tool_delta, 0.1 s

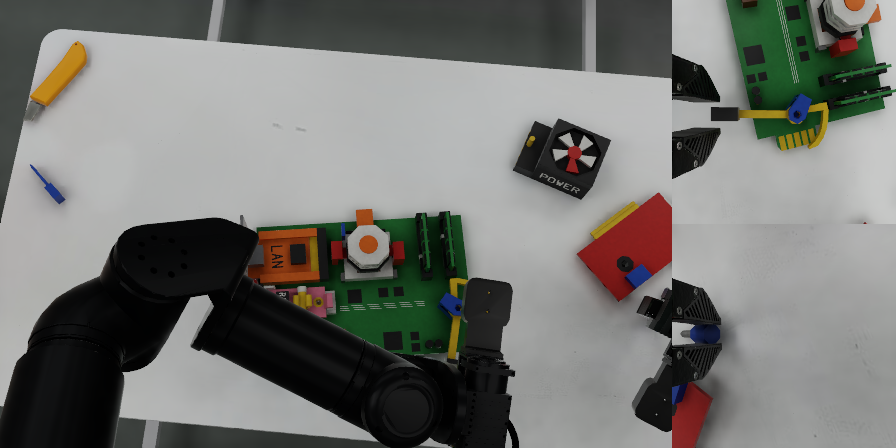R 455 1136 233, 15 95 28, -88 0 47, 17. L 152 1056 136, 4 97 25, 99 0 -16, 24. Camera 1158, 0 95 31, 100 0 0

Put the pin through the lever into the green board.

R500500500500500500488 L500500500500500500501
